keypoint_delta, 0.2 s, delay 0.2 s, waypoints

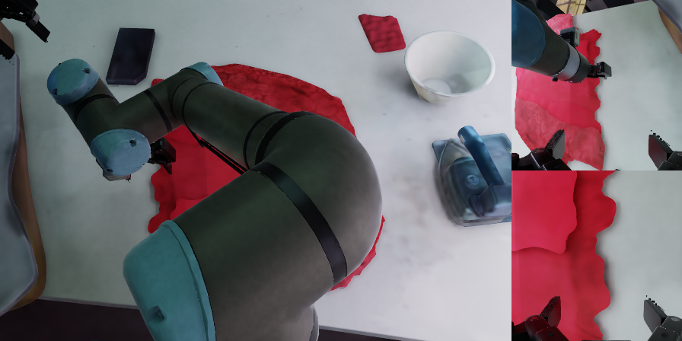R -231 823 443, 16 99 1, -98 16 -10, 87. L -404 571 561, 47 87 -17, -88 47 -4, 88. Camera 867, 0 88 48, 100 0 0

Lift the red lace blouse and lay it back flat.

R503504500439511494558491506 L499501501502499500501498499
